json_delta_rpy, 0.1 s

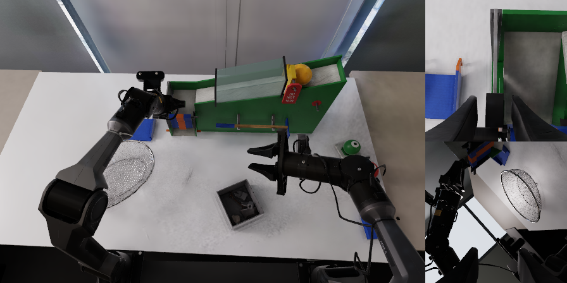R 259 -73 292, 26 89 -38, -67 -11 -73, 36. L 470 206 211, 57 2 -82, 4 -100 0, 32. Camera 3 0 875, 46 5 -89, 6 -100 -2

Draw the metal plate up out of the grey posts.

{"left": {"position": {"x": -0.4, "y": 0.3, "z": 0.0}}}
